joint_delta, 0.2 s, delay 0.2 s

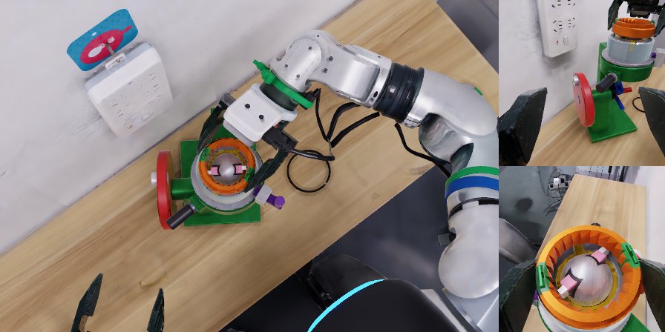R joints -66 -47 41 14 36 12 74, 281 -22 255, -20 85 -48, 97 24 2, 71. L joints 13 88 -31 -10 -69 -52 -29, 226 167 244, 62 -78 -5, -78 -62 0, 70. Camera 127 59 1050, 17 -12 -98, -60 -80 0

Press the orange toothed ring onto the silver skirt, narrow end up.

R515503506501494491492489 L500500500500500500500501
